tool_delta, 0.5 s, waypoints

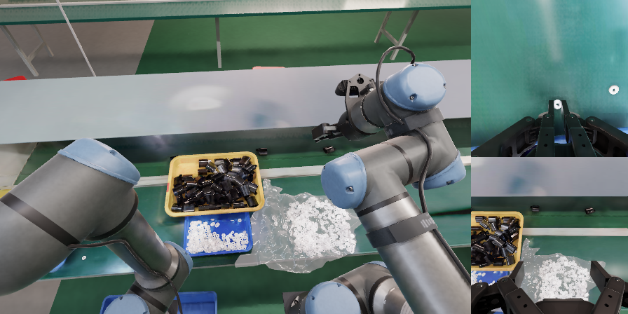R 265 495 478, -5 87 49, 100 1 9, 88. L -558 889 375, 0 100 0, -12 0 -99, 12. Camera 908, 0 77 64, 100 1 0

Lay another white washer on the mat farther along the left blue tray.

R500500500500500500501 L501500504500500500499
